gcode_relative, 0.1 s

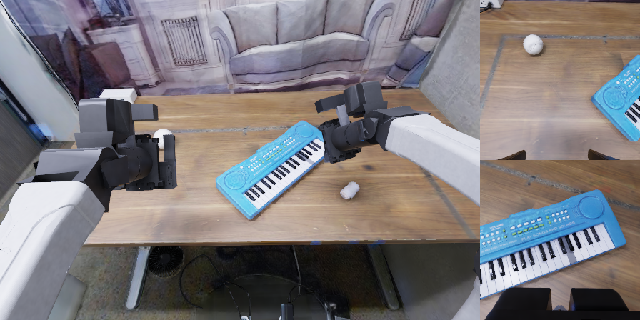R 454 -163 144, 61 22 -76, 34 -94 1, 0. L 334 253 226, 73 2 -68, 2 -100 -1, 74. Camera 0 63 634, 69 1 -73, -1 -100 -3

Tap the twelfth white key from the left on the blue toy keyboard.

T1 G91 G1 X6.9 Y4.9 Z-7.3 A-0.1 B0.5 C1.5 S0.0
